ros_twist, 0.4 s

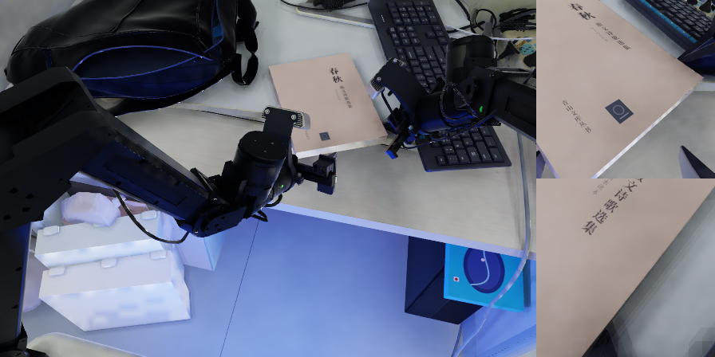R 511 -135 370, 37 52 -77, 89 -44 13, 0. L 415 -12 378, 84 -40 -37, -31 -91 29, 88. Camera -25 -39 935, 55 12 -83, 22 -98 0

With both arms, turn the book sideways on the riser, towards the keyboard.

right_twist: {linear: {x: 0.095, y: 0.009, z: -0.006}, angular: {x: -0.05, y: -0.12, z: 0.28}}
right_gripper: {position: 0.000}
left_twist: {linear: {x: -0.006, y: -0.034, z: 0.000}, angular: {x: 0.00, y: 0.01, z: -0.08}}
left_gripper: {position: 0.088}
